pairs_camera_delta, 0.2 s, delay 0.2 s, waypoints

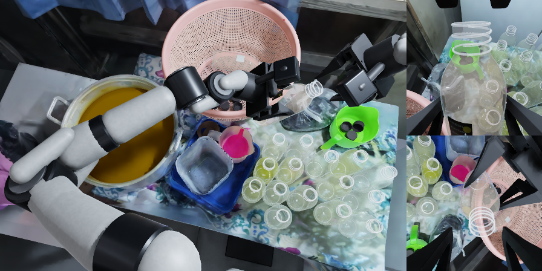R 243 -96 555, -49 26 84, -60 -79 -10, 50. L 186 -79 631, 87 18 46, -3 95 -30, 60. Camera 919, -10 -31 -95

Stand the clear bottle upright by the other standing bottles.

R: position x=-11 y=-1 z=+16 rotation rx=+0.3 ry=+0.1 rz=+0.0 grip=-1 | L: rotation rx=-0.2 ry=-0.1 rz=+0.1 grip=-6
